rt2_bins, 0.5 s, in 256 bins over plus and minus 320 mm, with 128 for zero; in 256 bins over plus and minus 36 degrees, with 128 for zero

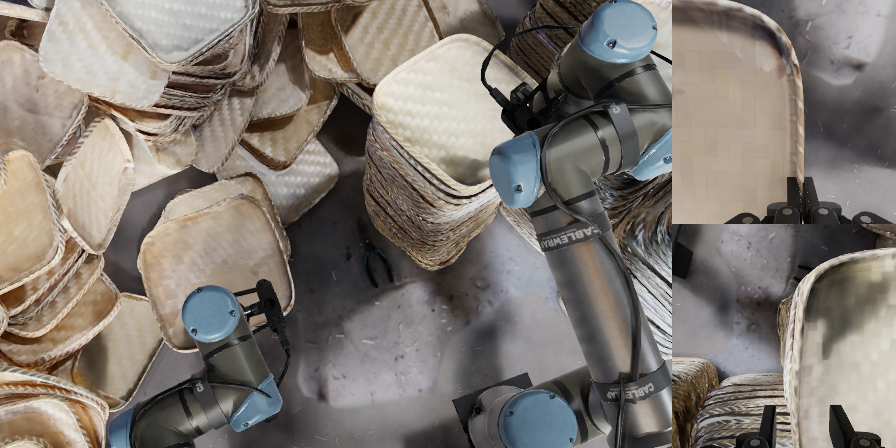R 407 -368 600, 1 7 -100, 94 35 4, 38. L 318 169 368, 4 0 -100, -100 -4 -4, 5. Camera 116 53 1541, 27 -10 -96, -33 -94 0

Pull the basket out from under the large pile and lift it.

0 128 128 128 128 128 128 144 131 123 161 128 127 57 255
